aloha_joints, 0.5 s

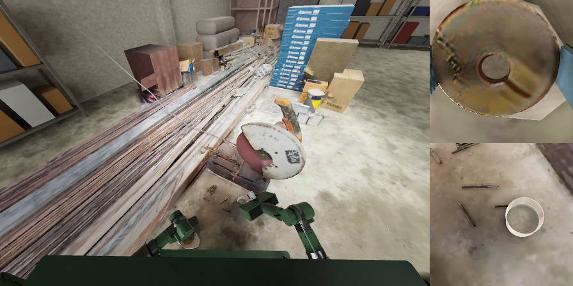R joints 93 -87 -107 -106 13 69 -12, 475 -132 204, 56 33 -77, 50 -87 -1, 86. L joints -80 -91 138 -98 8 93 -73, 350 179 40, -1 0 -100, 44 -90 0, 70. Torso joints 194. Base. Camera 141 -2 939, 72 4 -70, 2 -100 -3
[-1.400, -1.587, 2.401, -1.717, 0.133, 1.616, -1.275, 0.81, 1.622, -1.518, -1.860, -1.850, 0.221, 1.200, -0.218, 1.00, 0.194, 0.000, 0.000, 0.000]

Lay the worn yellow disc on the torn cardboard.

[-1.400, -1.587, 2.397, -1.677, 0.132, 1.573, -1.275, 0.68, 1.622, -1.518, -1.860, -1.850, 0.221, 1.200, -0.218, 1.00, 0.194, 0.000, 0.000, 0.001]
